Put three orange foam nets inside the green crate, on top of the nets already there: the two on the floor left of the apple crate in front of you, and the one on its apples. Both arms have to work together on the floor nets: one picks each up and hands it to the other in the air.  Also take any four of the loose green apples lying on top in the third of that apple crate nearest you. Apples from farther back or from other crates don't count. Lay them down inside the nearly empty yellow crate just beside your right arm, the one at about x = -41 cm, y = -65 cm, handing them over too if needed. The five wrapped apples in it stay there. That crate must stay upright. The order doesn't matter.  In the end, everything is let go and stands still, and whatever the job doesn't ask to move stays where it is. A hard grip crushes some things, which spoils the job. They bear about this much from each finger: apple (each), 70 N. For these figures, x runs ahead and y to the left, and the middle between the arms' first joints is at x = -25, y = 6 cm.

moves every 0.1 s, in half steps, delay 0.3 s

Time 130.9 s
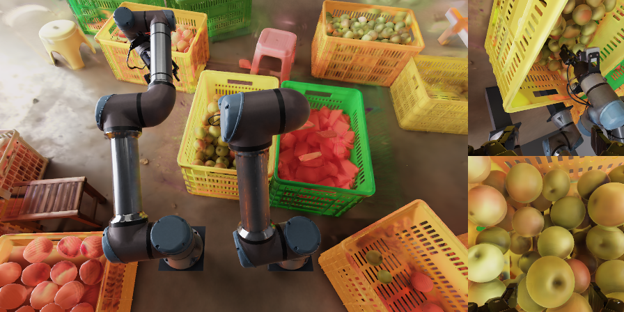C560 R518779425520598496404521518081 L443705451554549432583456534087

R509518507
R511530507
R514540505
R514544503
R514546501
R512546499
R512546499
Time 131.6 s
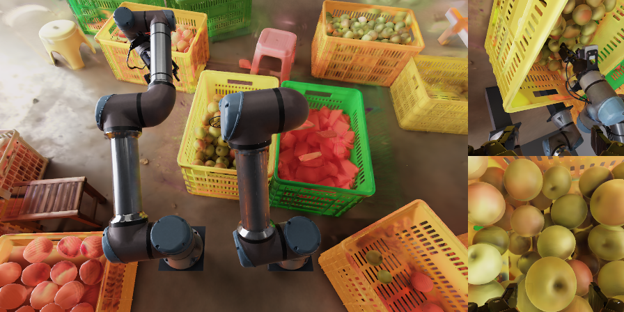C560 R519782426520598496404521518081 L443705451554549432583456534087

R512542499
R510534501
R508522501
R506514501
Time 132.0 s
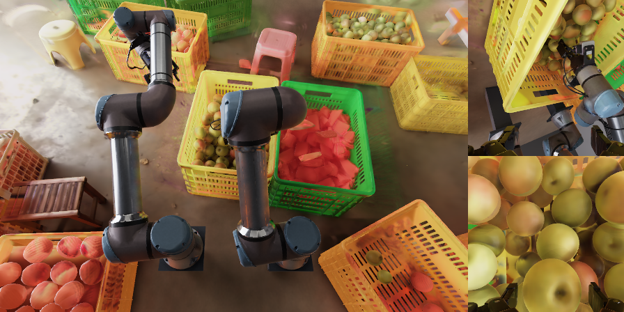C560 R520788426520598496404521518081 L443705451554549432583456534087

R504506500500500500460
R502504500500500500460
R502502502500500500460
hold
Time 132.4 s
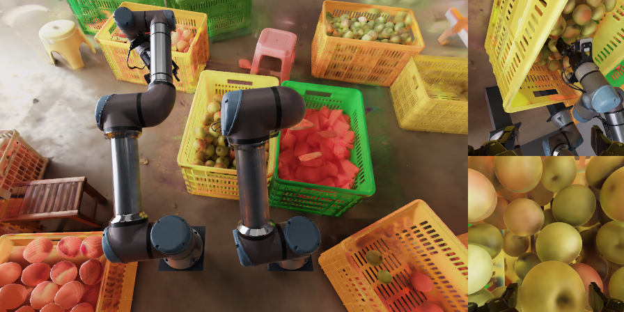C560 R520790426520598496404521518081 L443705451554549432583456534087

R502498500500500500460
R502496500500500500460
R502496500500500500460
R502496500
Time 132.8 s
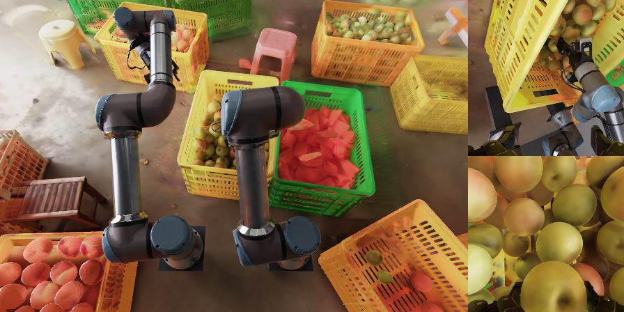C560 R521791426520598496404521518070 L443705451554549432583456534087

R502496500
R502496500
R502496500
R498484500
R496472500
R494460501
R492452503
R490448503
R487446505
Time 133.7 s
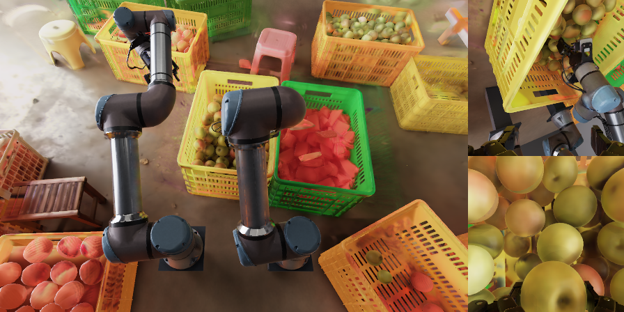C560 R521789425521598496404521518070 L443705451554549432583456534087

R489450505
R491460505
R493472505
R496482504
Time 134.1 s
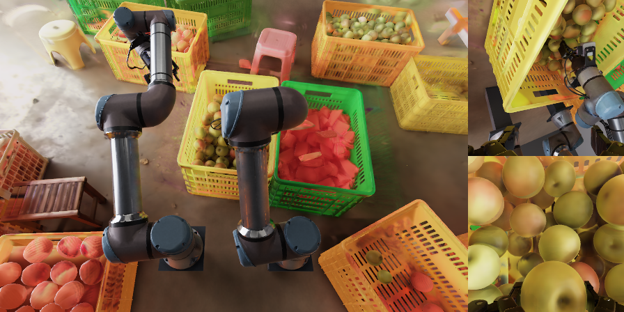C560 R520784425521598495404521517070 L443705451554549432583456534087

R496488504
R496490504
R498492504
R498494504
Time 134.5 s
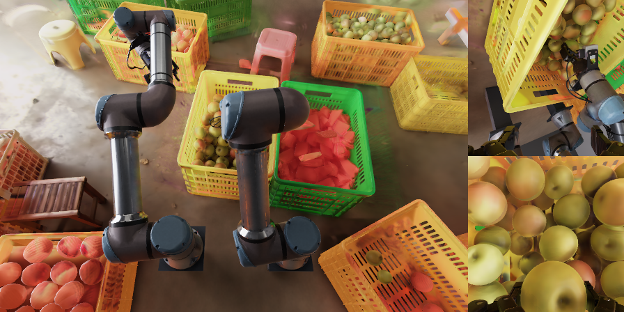C560 R519781425521598495404521517070 L443705451554549432583456534087

R498496502
hold
hold
hold
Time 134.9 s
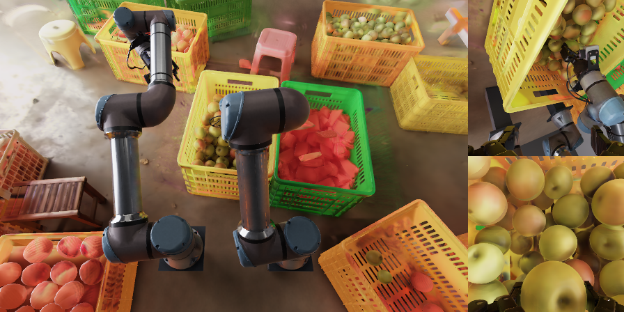C560 R519780426521598496404521518070 L443705451554549432583456534087

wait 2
R510484503
R531440507500506500490
R563376510498510500490
R598306505498518500490
R628250490498522502490
R606292486498518502490
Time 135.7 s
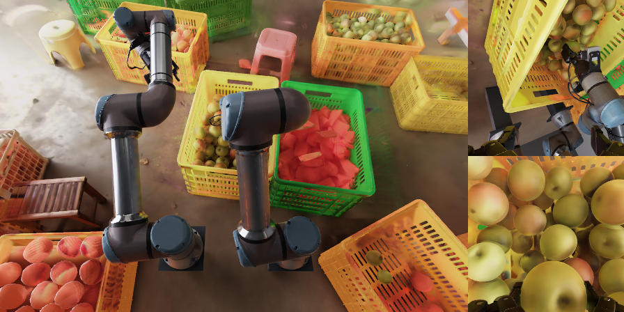C560 R520776426520598496404521519070 L443705451554549432583456534087

R614276465498520502490
R612280445498520502490
R607288432498520502490
R589324436498518500490
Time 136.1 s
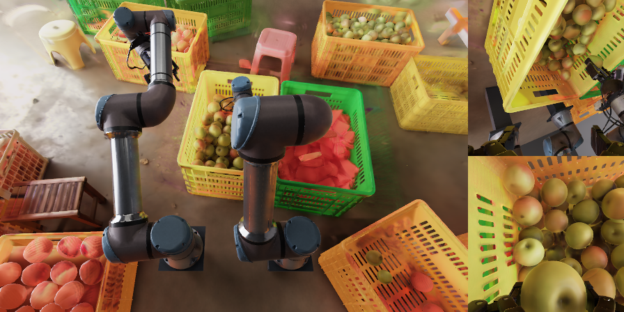C560 R534750426520598493406521526070 L443705451554549432583456534087

R559378451498512500490
R535428467500508500490
R520462482
R511482491
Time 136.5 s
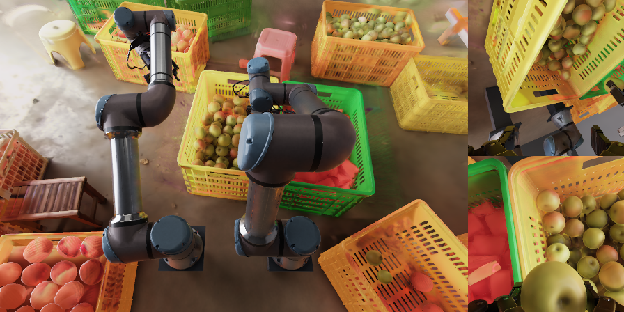C560 R545726419518598491408520533070 L443705451554549432583456534087

R506492497
R504498496
hold
hold
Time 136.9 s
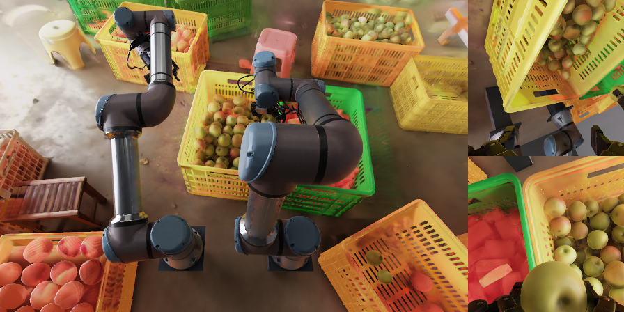C560 R548721417518598491409520535070 L443705451554549432583456534087

hold
R506502501
R522502502498504500490
R550504505498510500490
R586506504498516500490
R624508502498524502490
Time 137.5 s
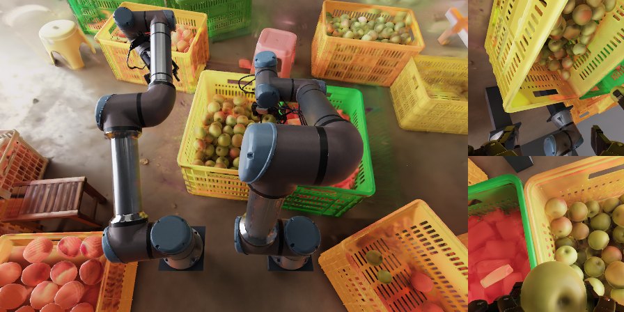C560 R548721416518598491409520535070 L443705451554549432583456534087

R663512496498532502490
R699516483498538502490
R728518468498544504490
R754520446498550504490
